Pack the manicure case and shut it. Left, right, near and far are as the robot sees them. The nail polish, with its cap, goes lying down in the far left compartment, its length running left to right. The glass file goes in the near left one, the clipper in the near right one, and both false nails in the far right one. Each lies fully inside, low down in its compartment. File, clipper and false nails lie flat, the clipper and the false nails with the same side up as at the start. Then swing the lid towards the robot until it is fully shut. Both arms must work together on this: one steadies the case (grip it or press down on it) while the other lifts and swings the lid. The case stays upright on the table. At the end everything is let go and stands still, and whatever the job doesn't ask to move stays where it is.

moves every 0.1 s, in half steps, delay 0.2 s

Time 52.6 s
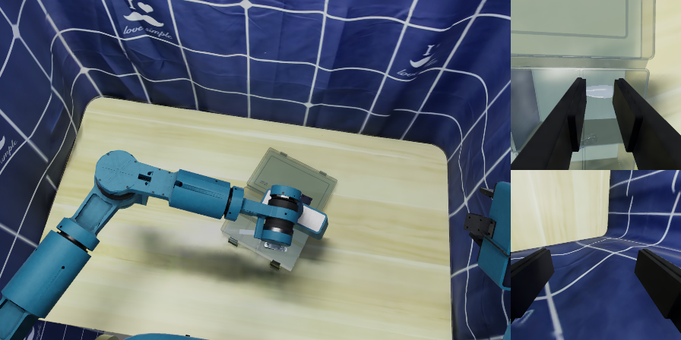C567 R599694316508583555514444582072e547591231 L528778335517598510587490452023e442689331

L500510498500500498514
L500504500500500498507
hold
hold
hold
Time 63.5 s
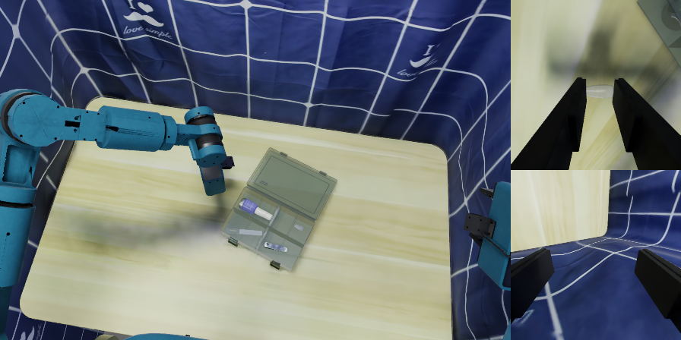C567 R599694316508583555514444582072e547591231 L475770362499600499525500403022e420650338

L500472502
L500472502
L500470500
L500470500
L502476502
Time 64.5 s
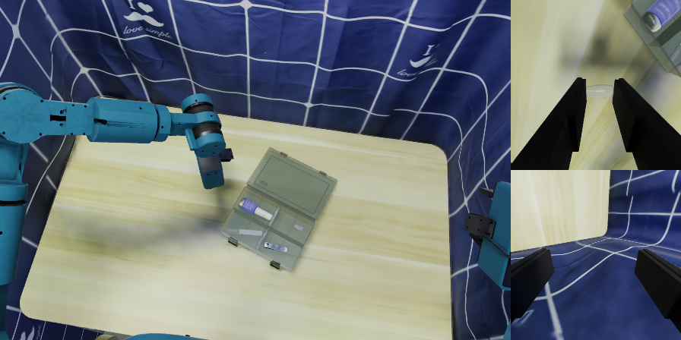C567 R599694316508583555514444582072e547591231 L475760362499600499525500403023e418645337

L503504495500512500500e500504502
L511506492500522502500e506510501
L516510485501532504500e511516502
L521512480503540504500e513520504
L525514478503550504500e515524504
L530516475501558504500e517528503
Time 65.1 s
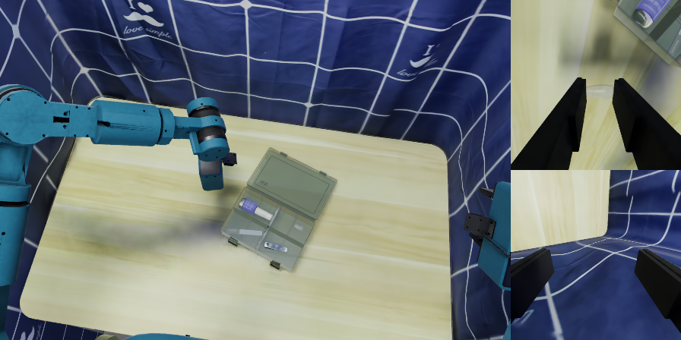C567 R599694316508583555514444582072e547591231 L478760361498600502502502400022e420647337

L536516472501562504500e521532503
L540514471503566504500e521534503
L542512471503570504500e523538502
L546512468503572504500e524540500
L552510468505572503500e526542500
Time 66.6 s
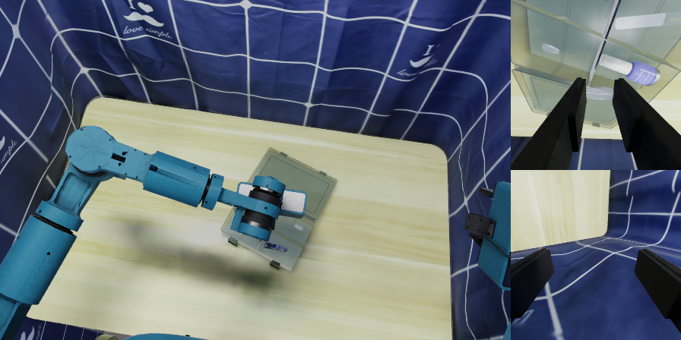C567 R599694316508583555514444582072e547591231 L514763340507598520404502527023e436675336

L526492486506526499500e508518497
L519494491504520499500e506514497
L511498494502512500500e504508497
L504500497e502504500
hold
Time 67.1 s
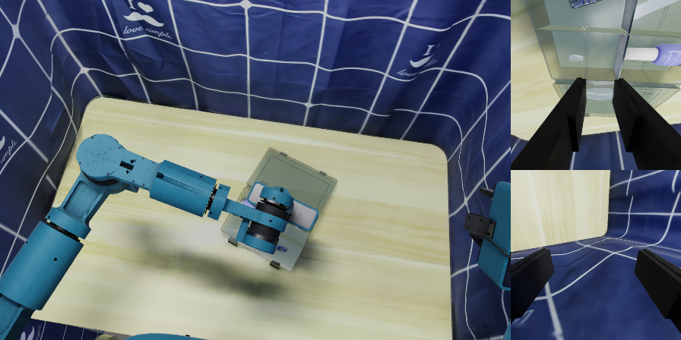C567 R599694316508583555514444582072e547591231 L520761337512597523411500547023e438680334

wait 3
L500512498
L500524498
L499528496
L499524496
L500524498
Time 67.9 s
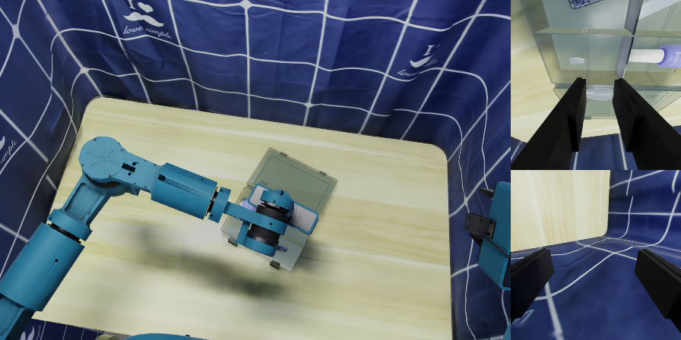C567 R599694316508583555514444582072e547591231 L521765337512597523412500548023e438682334

L500528500
L500528500
L500528498
L500522498
L498522500
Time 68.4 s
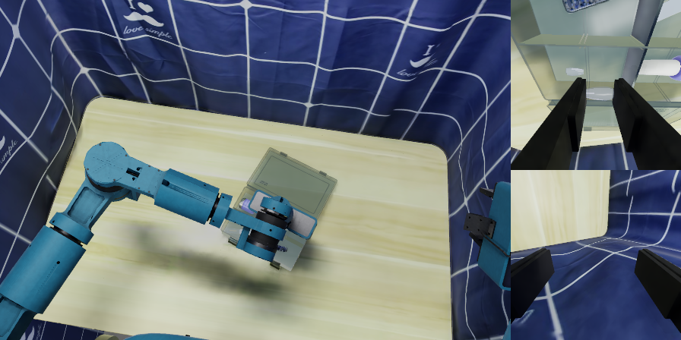C567 R599694316508583555514444582072e547591231 L521771336513597523412500548023e439686334

L498526500
L500530500
L500528500
L500522500
L500518500
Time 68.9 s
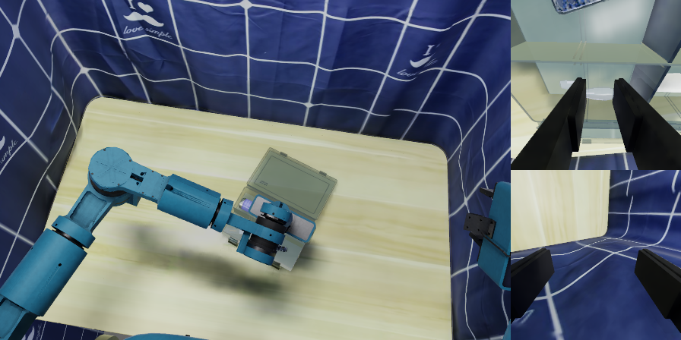C567 R599694316508583555514444582072e547591231 L521778336513597523412500548023e439690333

L500510500500502500514
L500504498500502500507
L500500500
hold
hold
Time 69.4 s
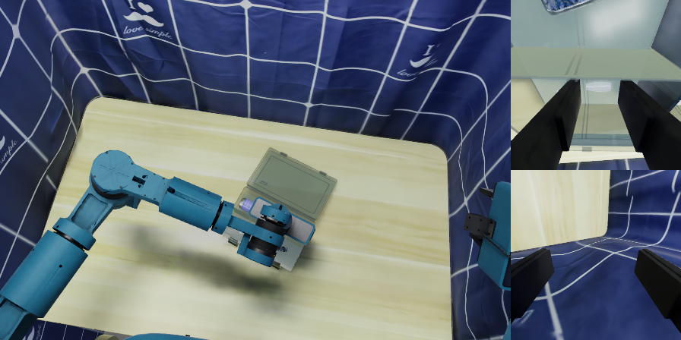C567 R599694316508583555514444582072e547591231 L521780336513597523413500549030e439692333

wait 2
L500488500
L500476500
L500472500e496494503
L500470500e496494503
L502472500
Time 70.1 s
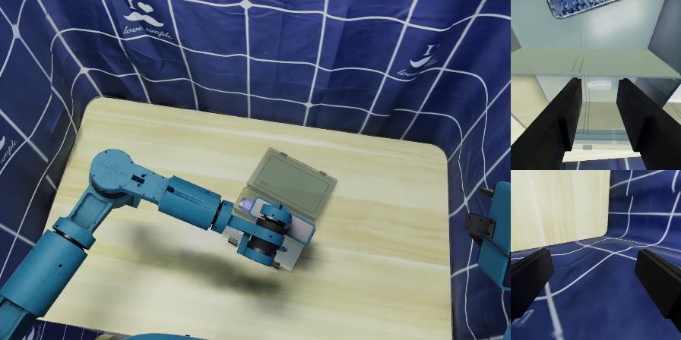C567 R599694316508583555514444582072e547591231 L521777335512597522413500548030e439691333

L500472502
L500470500
L500470500
L500478502
L502480502500500500492
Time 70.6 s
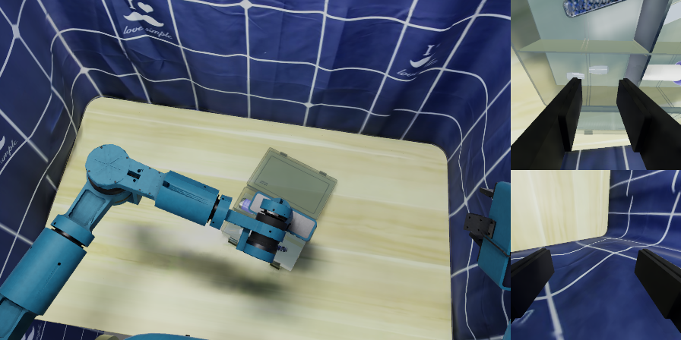C567 R599694316508583555514444582072e547591231 L521771335513597522413500548030e438688334

L500474500500500500492
L500470500
L500470502
L502472500
L502472500
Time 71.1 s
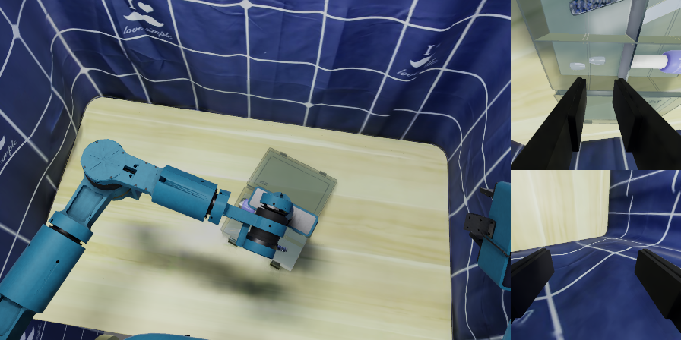C567 R599694316508583555514444582072e547591231 L520763336512597522412500548022e438684334

L500480500
L500492500
hold
hold
hold
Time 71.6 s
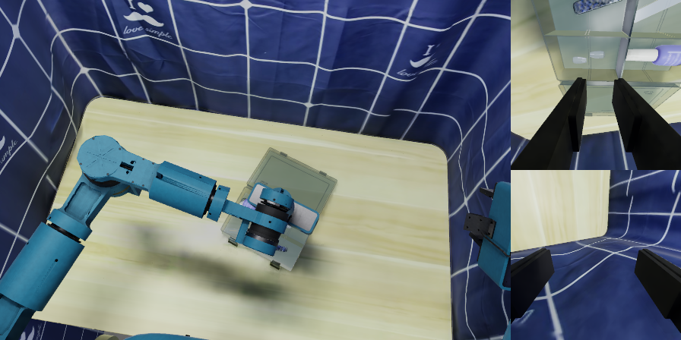C567 R599694316508583555514444582072e547591231 L520760336513597522412500548022e436684335

L491504495e494512503
L467512483498506502500e475548510
L439518471495512505500e452592516
L416522471494510503500e433626511
L400520481496504499500e419646499
L390516495499498496500e412650484
L388516506501492496500e416638471
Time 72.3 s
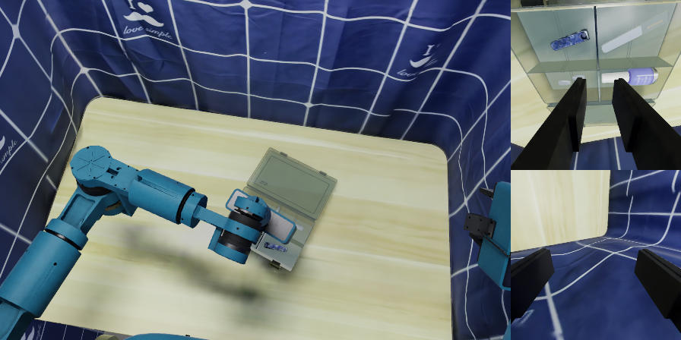C567 R599694316508583555514444582072e547591231 L506762332512597521416499554022e427700336

L400514508501488496500e430608467
L434510504500490498500e455566475
L474506500e484526488
L496502501
hold
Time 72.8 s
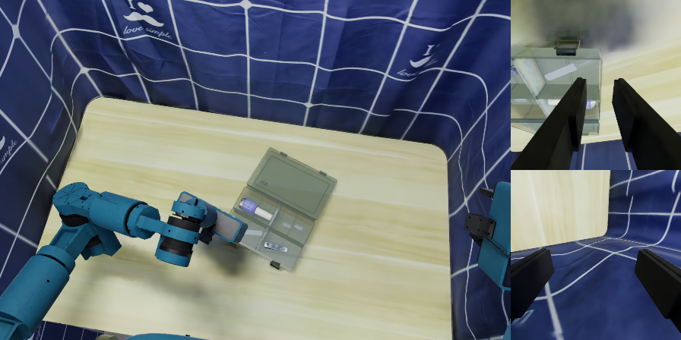C567 R599694316508583555514444582072e547591231 L482765333512597523412500548022e410728331

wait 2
R498502502500502502500e501500504
R491508509499506506500e504500514
R483518519498512514500e510500525
R474530528500516522500e514500540
R467538536498522527500e518502552
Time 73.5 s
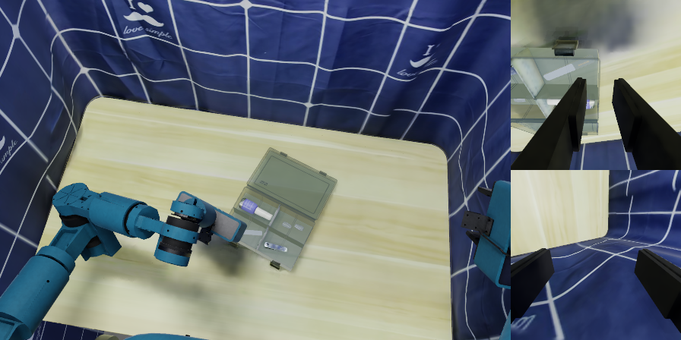C567 R598696317507583555519445581072e548591233 L482764333512597523412500548022e410728331

R460546541495528533500e520504560
R450556544494532539500e523508571
R444564545492536542500e526512577
R440568546489540544500e529518580
R436574545487544549500e532524586
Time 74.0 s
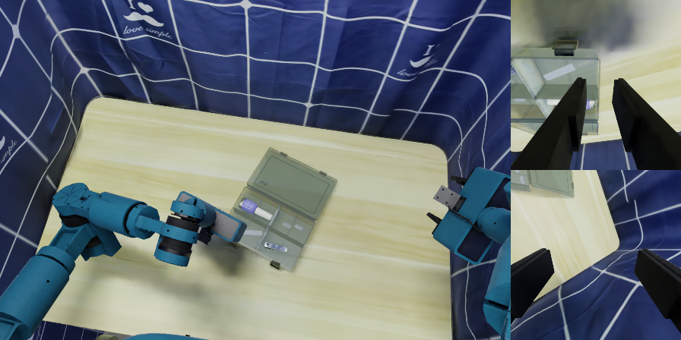C567 R588707328495585552555459573072e553592248 L482764333512597523412500548022e410728331

R432580543486548551500e533530590
R431582539482552551500e533536590
R431584535478554552500e532542588
R432584531478554550500e532548586
R433582527475554548500e531552582
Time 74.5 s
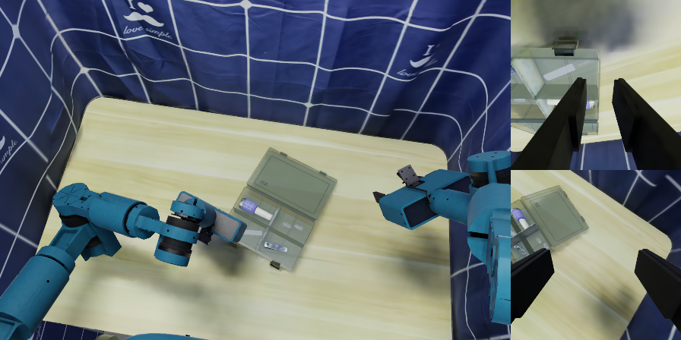C567 R570727340478586547592502539072e561600271 L482764333512597523412500548022e410728331

R437580522473554547500e530556576
R442576519475552545500e529558570
R446572515474550541500e526558563
R453566511475548536500e525556555
R459558511477542532500e522552547
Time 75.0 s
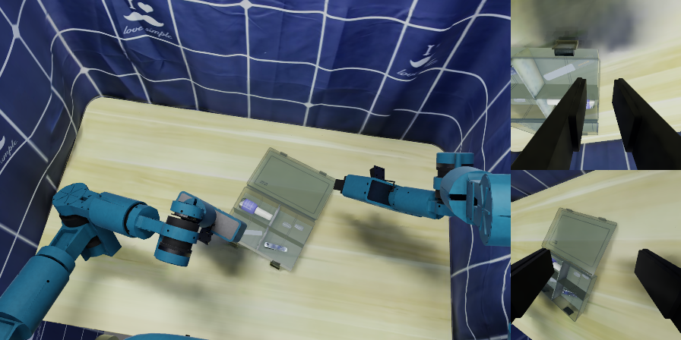C567 R553747347464583543587546484072e569614290 L482764333512597523412500548022e410728331

R469550507480536527500e518546538
R474540504483528521500e515538530
R482528501486522516500e511528520
R490516502493512509500e506516511
R498506500e501506504
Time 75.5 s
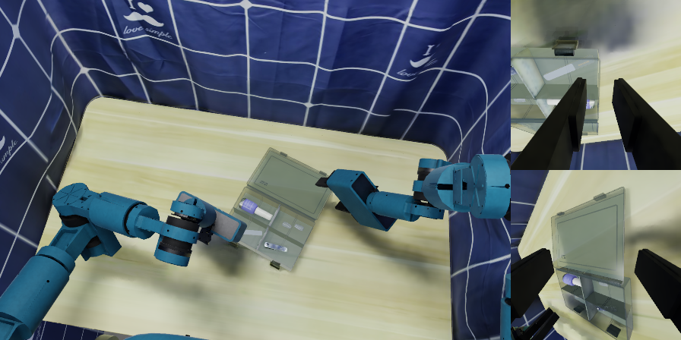C567 R544761349457580541560560446072e573625301 L482764333512597523412500548022e410728331

hold
hold
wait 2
R500510502 L500510502
R500518502 L502520502
R500522500 L503526504
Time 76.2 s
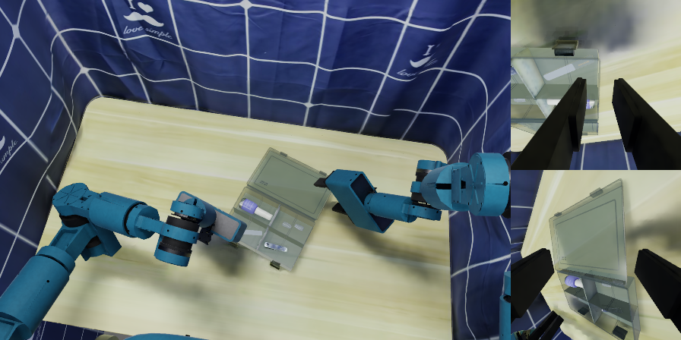C567 R543762350456580541557560444072e574628303 L483765333513596523413500549022e410729331

R500524502e521520515 L503528506
R500524502e525522516 L501528504
R500514502 L500520502
R498514500 L501520504
R500518500 L503524506
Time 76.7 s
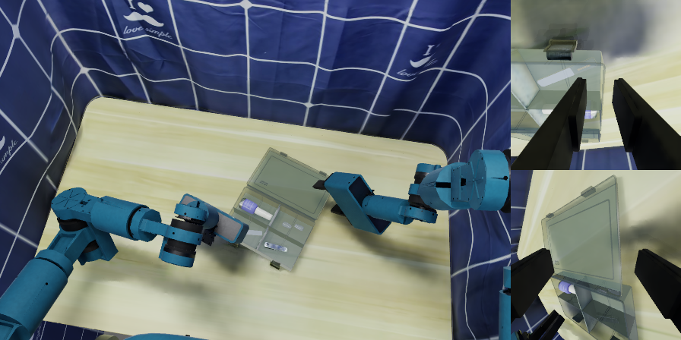C567 R544767350457580541558560444072e577632305 L483771334513596523413500549022e408731329

R500520500 L503526506
R500522500e516520512 L501524506
R500524500e518524513 L501522506
R494520503 L500512502500500500478
R485516506 L500504500500500500478
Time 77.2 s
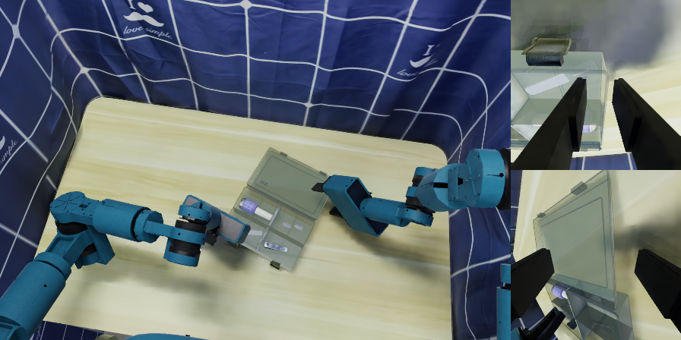C567 R544773350457580541558560445072e578637308 L484777336513596523413500549022e407733328

R483508509 L500500500500500500490
R481502509
R487500506e509502503
R489500506e512502502 Le503508493
R489500506 Le503508493
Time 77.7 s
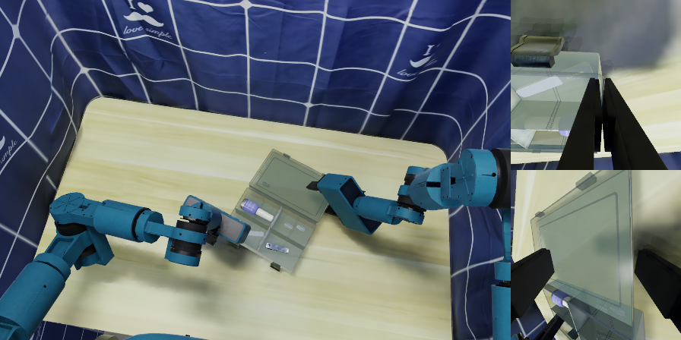C567 R540775353457580541558560445072e577639309 L484778336513596523413500549002e407734328

R487500506
R491500506
R495496505504494497500
R499490504506490497500e510494498
R498490502504492497500e514494498
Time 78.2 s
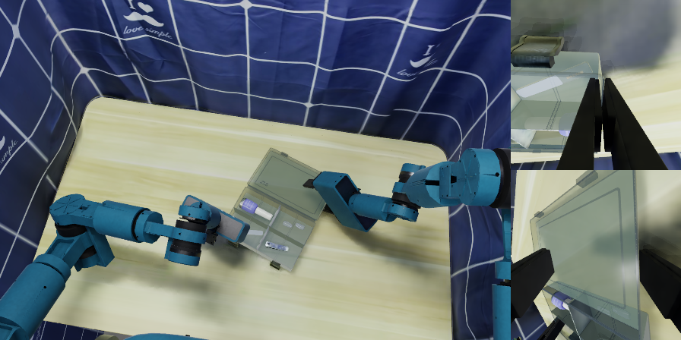C567 R539775354457580542558560445072e578640309 L484778337513596523412500547002e406735327

R499492504504494497500
R499492506503492495500
R499492504503494495500
R499492504504494497500
R498496502504494497500e510498500
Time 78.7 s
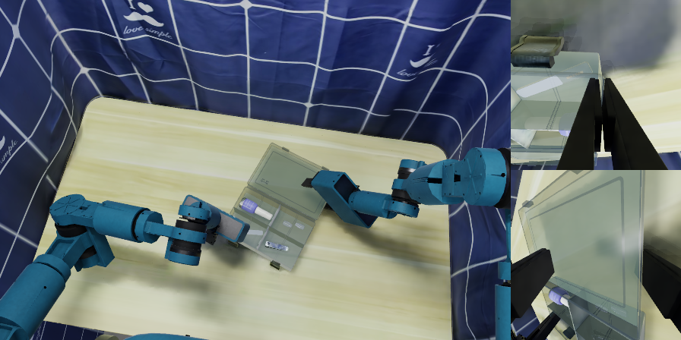C567 R538773355457580541565559452072e579638309 L484778337513596523412500547002e406735327

R499496504
R498496500502498500500
R498496498502494498500
R500494498504494497500
R500494500504494497500
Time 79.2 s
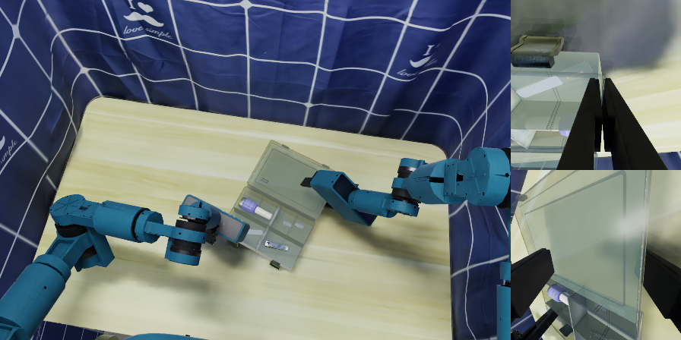C567 R538772355457580541568559457072e579637309 L484778337513596523412500548002e406735327

R500496500502494498500
R498496500504494497500
R498496498504494497500
R500494498503494495500e510496498
R500494500504494497500e512496498
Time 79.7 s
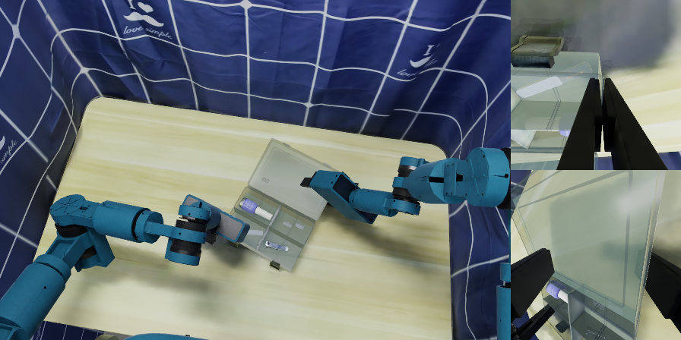C567 R538771355456580541572559462072e579636308 L484778337513596523412500548002e406735327

R498494500502496500500
hold
hold
hold
hold
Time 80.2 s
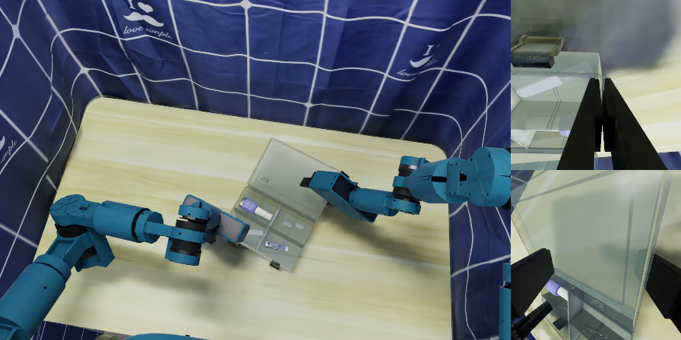C567 R537770355456580541574558466072e579635307 L484778337513596523412500548002e406735327

hold
R497492492507486493493
R494484485514472486493
R496482488516468485492
R499482492516468485494
R501478492516470485492
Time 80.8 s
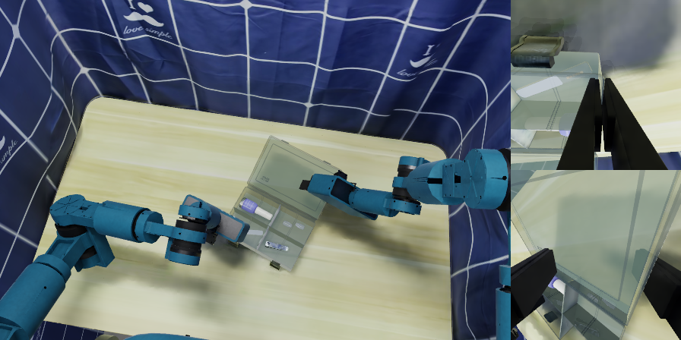C567 R537767353456580540583554484065e576632306 L484778337513596523412500548002e406735327

R502476489516470487494e506478487
R502476488516470487489e517478489
R500474488515472490490
R501482492509482493495
R502486489511480490492
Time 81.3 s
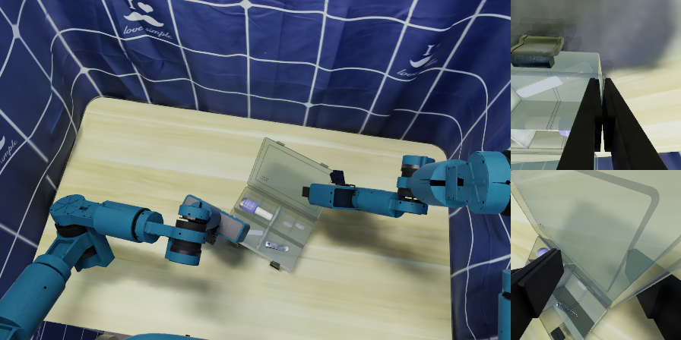C567 R537762350454580539589544513054e574628303 L484778337513596523412500548002e406735327

R503486481514470488492
R503490479516468487493e511488492
R505494481516470487495e516492497
R503496483514472488491
R502496486516470487492
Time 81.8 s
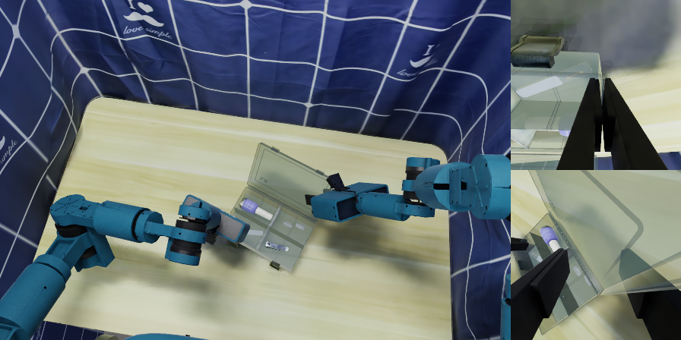C567 R537758346453580538586531542044e573624300 L484778337513596523412500548002e406735327

R500496486516468487492
R500498486516470487495e506496497
R498498488518470487494e510496498
R496498488516470487495
R496500488516470487495
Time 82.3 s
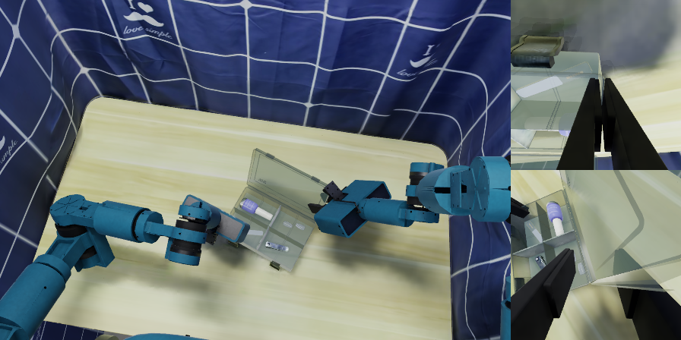C567 R537757342452580536572512569033e572623299 L484778337513596523412500548002e406735327

R494498487516470487500e502498498
R494498487516470487500e508496499
R492498489517470489500
R494498489517470489500
R494498489518470487500
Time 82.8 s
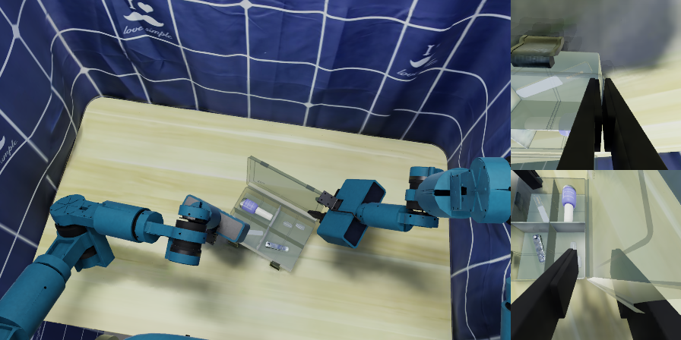C567 R535757339450580535546490588028e571622298 L484778337513596523412500548002e407735327

R492498489518470487504e504496497
R490498489516468487500e514494500 Le503508493
R489496492517470489508 Le503508493
R488496490518470489506
R486498488517470489506
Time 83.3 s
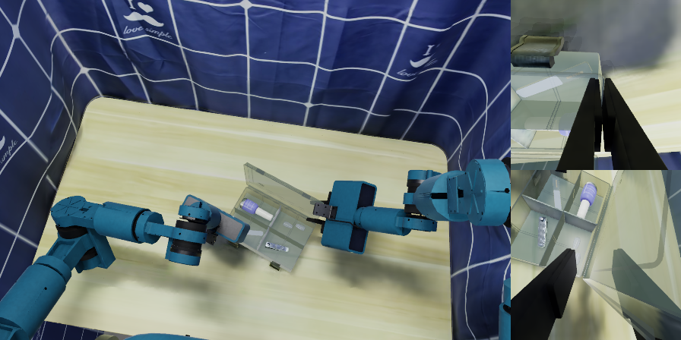C567 R533756336450580534516471594035e570621297 L484778337513596523412500548002e407736327

R486498490517470489500e506496499
R484500488518468489507e514496502 L500500500500500500514
R482498487517470489506 L500500500500500500514
R483502484513476490508 L498488498500500500508
R486504486511480492506e507502503 L497478494
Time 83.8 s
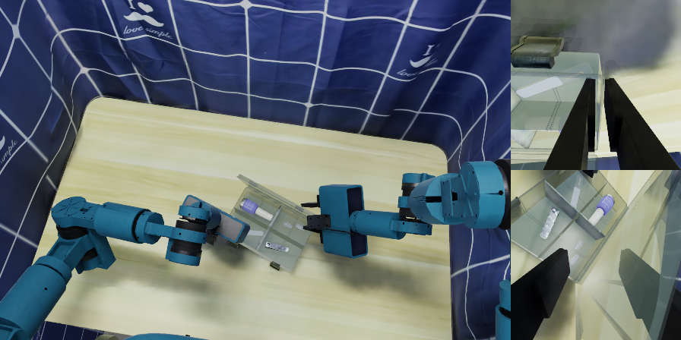C567 R530756333449580532488456589045e568621297 L484778336513596523412500548011e407736326

R488506486511480494500e522502509 L497472494
R490502489508488497500 L499480496
R493504491506490497500 L497482494
R491506491506488497500e515506508 L494478489
R493508491505488495500e522506511 L494474487
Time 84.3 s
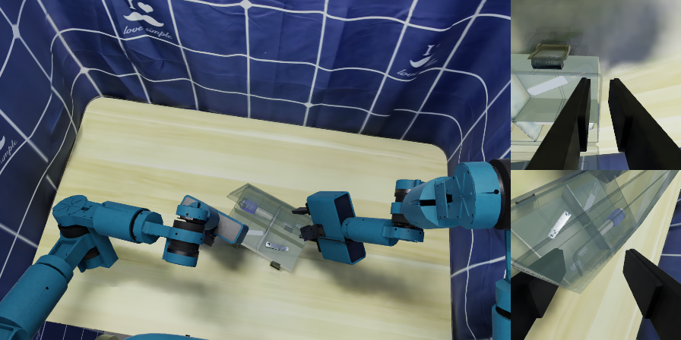C567 R525756330448579531469448580051e567621297 L483773334512597522413500548015e408735327

R491506491506488497500 L494474489
R495504495504492497500 L497484492
R497506496504496497507 L491490493
R495506495504494499507e524506510 L480490491
R495506495504494497500e532508513 L476490492
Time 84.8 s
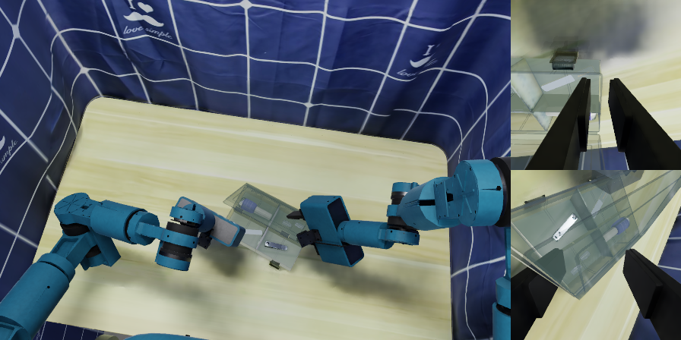C567 R524758328448580531461446574056e568622298 L481768331513597522413500549015e409734328

R495504497504494499500 L474490492
R495504495504494499500 L474490492
R497506494502494498500 L476490492
R497504496e517504505 L487494494e500516488
R495508495504492497500e513508508 L484496499e496518486
